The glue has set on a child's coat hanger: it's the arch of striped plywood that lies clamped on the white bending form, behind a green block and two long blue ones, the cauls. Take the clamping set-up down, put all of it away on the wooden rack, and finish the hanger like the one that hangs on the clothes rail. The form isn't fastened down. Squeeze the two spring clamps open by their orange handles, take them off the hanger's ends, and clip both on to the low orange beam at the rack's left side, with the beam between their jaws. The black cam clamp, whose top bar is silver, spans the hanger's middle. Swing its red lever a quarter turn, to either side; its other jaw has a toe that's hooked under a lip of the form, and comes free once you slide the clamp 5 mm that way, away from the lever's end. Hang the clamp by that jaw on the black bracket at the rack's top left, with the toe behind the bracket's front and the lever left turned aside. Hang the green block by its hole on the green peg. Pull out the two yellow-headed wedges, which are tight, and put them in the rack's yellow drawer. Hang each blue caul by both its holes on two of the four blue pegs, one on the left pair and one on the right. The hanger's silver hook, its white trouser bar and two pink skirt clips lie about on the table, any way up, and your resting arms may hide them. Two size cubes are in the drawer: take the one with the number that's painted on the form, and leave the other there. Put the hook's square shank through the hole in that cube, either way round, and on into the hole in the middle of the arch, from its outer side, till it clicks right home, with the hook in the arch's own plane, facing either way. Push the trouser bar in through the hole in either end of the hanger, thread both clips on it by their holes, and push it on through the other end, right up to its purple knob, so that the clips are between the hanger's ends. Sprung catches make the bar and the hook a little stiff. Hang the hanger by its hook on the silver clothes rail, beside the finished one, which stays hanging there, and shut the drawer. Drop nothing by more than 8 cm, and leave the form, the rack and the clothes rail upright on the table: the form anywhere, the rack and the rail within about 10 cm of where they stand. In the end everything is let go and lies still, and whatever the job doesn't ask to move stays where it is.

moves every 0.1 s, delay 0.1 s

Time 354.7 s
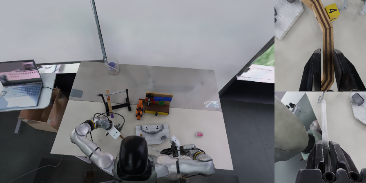C559 R530761301411545499532565569008e572700278 L464771330551585484432528432014e424702310

R492500512 L478498495505509498490
R486499523 L493498497502505498490
R483499527 L501499498
R489499518 L502499499
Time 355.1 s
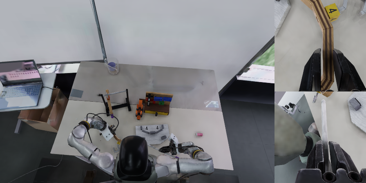C559 R527761307411546498532564569008e572701280 L458771330550585484427531439014e422703308

R491499515 L503499499
R492498516 L502499499
R491498516 L502499499
R492498514 L502499499
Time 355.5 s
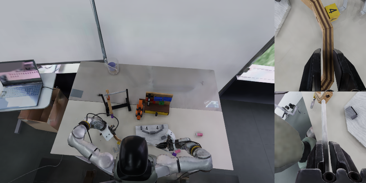C559 R524761311411546498532565569008e572703283 L459771329551585484427532439014e422703308

R493498512
R494498511
R494498511
R494498511
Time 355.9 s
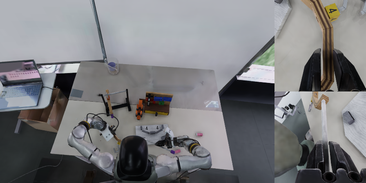C559 R522761314411546498532565568008e572704285 L459771329551584483427532440014e422703308

R494498511
R496498508
R497497506
R498497504
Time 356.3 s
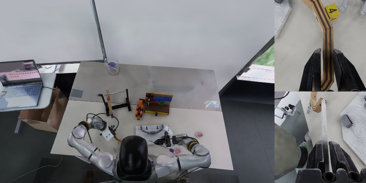C559 R522762316411546498533566568008e572704287 L459771329551584483427532439014e422703308

R498497504
R498497504
R498497504
R498497502
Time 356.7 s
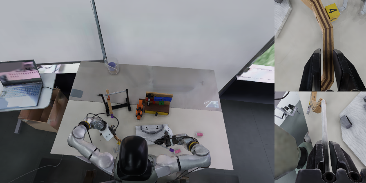C559 R521761316411546498532565569008e572704287 L459771329551584483427532439014e422703308

R499498501
hold
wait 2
R498505495
R497510491
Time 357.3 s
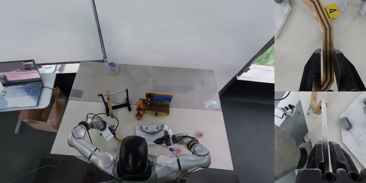C559 R521761317411546499532565569008e572705287 L459771329551584483427532439014e422703308

R497514487
R497513487
R498510489
R496509491
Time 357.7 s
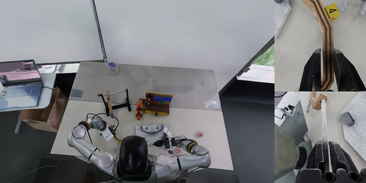C559 R520765313411545499532565569008e572706287 L459771329551584484427532439014e422703308

R495508493
R495507493
R495505496
R494504498
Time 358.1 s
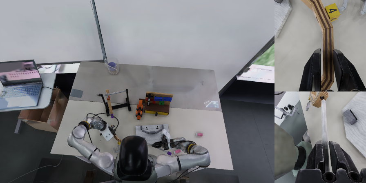C559 R518767312411545500532564569008e572707288 L459771329551584484427532439014e422703308

R494502499
R496502498
R498501498
R499501498
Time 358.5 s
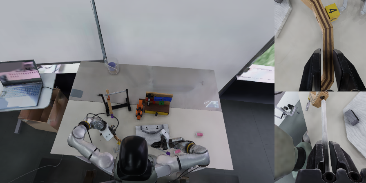C559 R517767313411546499532564569008e572708289 L459771329551584484427532439014e422703308

R499501498
R499501498
R499501498
R500500498
R500501498
hold
R497500500
R495500501
R495500501
R495500502
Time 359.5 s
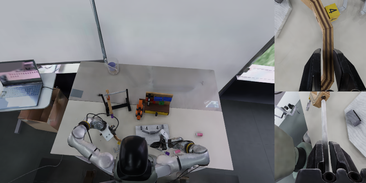C559 R515767312411546498532565569008e572708289 L459771329551584484427532439014e422703308

R494500503
R494499504
R494499505
R492498505
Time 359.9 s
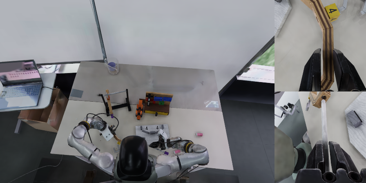C559 R514768313412547498533565569008e572709290 L458771329551585484428532439014e422703308

R492498504
R491497504 L502499499
R490496505 L503499499
R490496505 L504498499
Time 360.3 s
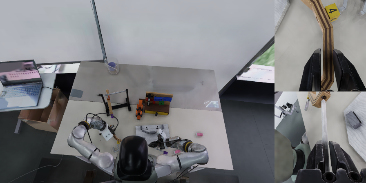C559 R513769314412548498534565568008e572709291 L457771330549586485428531438014e421703307

R500500500500500500494 L505498498
R500500500 L506498497
L506497497
L505498497
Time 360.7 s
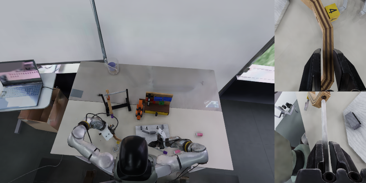C559 R513769314412548498534565568008e572710291 L457771330549586485428531438014e421703307

L505498498
R498499500 L504498498
R498499500 L504498499
R497499500 L504498499
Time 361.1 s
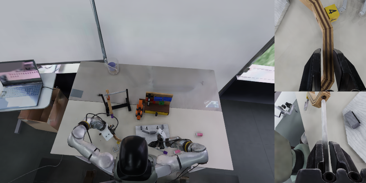C559 R513769314413549498535565568008e572709291 L457771330550585485428531438014e421703307

R500497500 L504498499
R503496499 L503498499
R503496499 L503499499
R504496499501499502494
R505496499501499503494
R505496499
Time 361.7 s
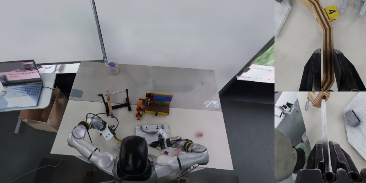C559 R515768313412547497533565568008e572709290 L459770329552584483428533439014e422703308

R503496501 L498501501
R502495502 L496502502
R501496502 L496502502
R501498502 L496502502
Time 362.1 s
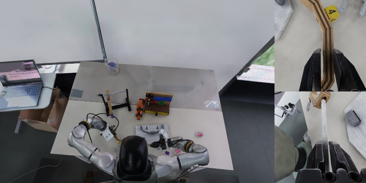C559 R516767313411546497532565569008e572708290 L460770329552583483427533440014e422703308

R500498502 L497501501
R500498502 L497501501
R500499502 L498501501
hold
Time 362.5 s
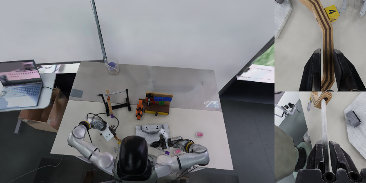C559 R515767313411546497532565569008e572708290 L459771329551584483427532439014e422703308

hold
hold
hold
R500503500501500502494
R500505500502501503494
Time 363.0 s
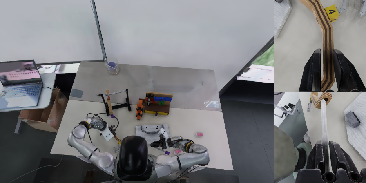C559 R516767313411545498532565569008e572709290 L459771329551584484427532439014e422703308

R500507500501501503494
R499507500501500502494
R498507500501499502494
R499505499
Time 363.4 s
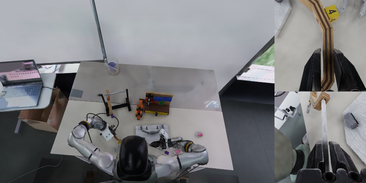C559 R515769314409542500530565570008e572711291 L459771329551584484427532439014e422703308

R500503498
R500502497
R500502497
R500501498
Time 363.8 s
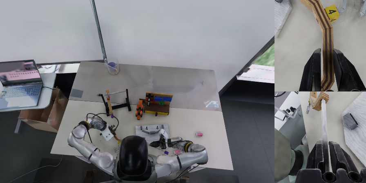C559 R515769314409542500529565570008e572712291 L459771329551584484427532439014e422703308

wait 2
R498501500
R495500502
R493500503
R493499504
R492499504
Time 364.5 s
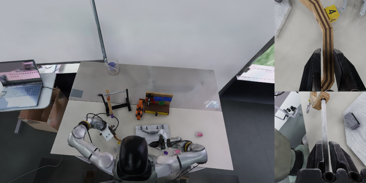C559 R513770314409542499529565570008e572712292 L459771329551585483427532439014e422703308

R491498505
R493498504
R492498504 L502498500
R491498504 L502498500
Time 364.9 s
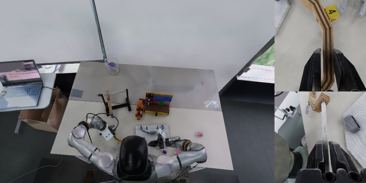C559 R511770315410543499530565570008e571713293 L458771330550585484427531439014e422703308

R492497504 L502499500
R492497504 L503499500
R492498504
R492498504
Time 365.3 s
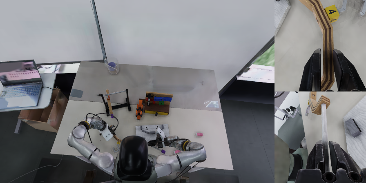C559 R510770316410543499530565570008e571713294 L458771329551585484427532439014e422703308

R494498502
R497498501
R497498501
R498498501
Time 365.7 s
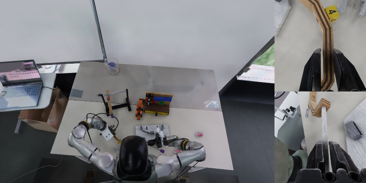C559 R509770317409542499530564570008e571714295 L458771329551585484427532439014e422703308

R498498501
R498498501
R498499501
hold
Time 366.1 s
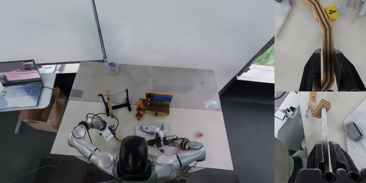C559 R508770317409542499530565570008e571714295 L459771329551584484428532439014e422703308

hold
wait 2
R492499503
R484499507
R479499509
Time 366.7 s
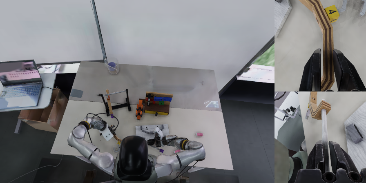C559 R506769318409542499529564571008e570714297 L459771329551584484427532439014e422703308

R479499510
R479499510
R479499510
R487499507
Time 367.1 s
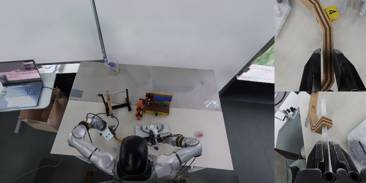C559 R498769321409542499529565571008e568717301 L459771329551584483427532439014e422703308

R495499504
R499500502500501500520
R499500501500501500520
R500499501500500500514
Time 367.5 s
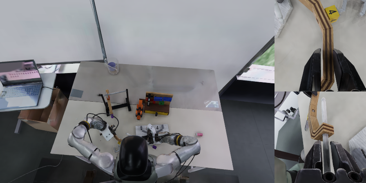C559 R496769322409542498529565570025e567717303 L459771330552584484428533439014e422703308

R501499502 L498500498
R501500502 L498500499
R501499502
R501500502
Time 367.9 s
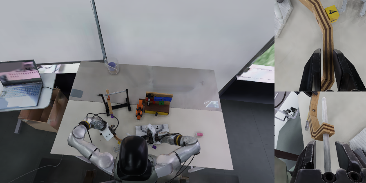C559 R496769322409542499529565570026e567717303 L459771329551584484427533439014e422703308

hold
hold
hold
hold
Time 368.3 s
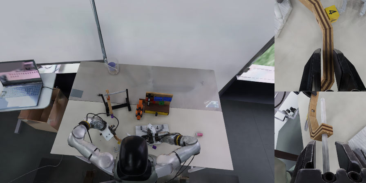C559 R496769322409542499529565570026e567716302 L459771329551584484427532439014e422703308

R511494500
R523489500
R534487498500502499500
R536489494500502498500
R532491493
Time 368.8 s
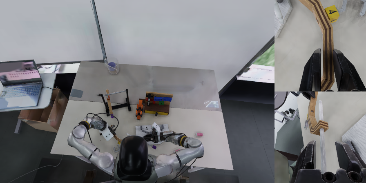C559 R507765323410543503533564570026e570711296 L459770329551584484427532439014e422703308

R532495491500502495500
R536497490501505493500
R538498490501506492500
R534501489501506491500 L496501485500497500490
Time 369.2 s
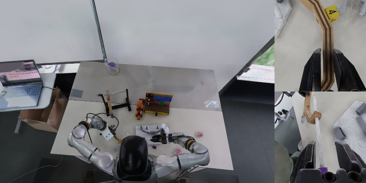C559 R522762321414550510543559569026e572704286 L459770329552584484428533439014e420702304

R532504489501508490500 L492500471500495500490
R531506489501508490500 L490501462500494500490
R533508488501510488531 L486501469501491500490
R537509488502512486531 L480501477501485500490
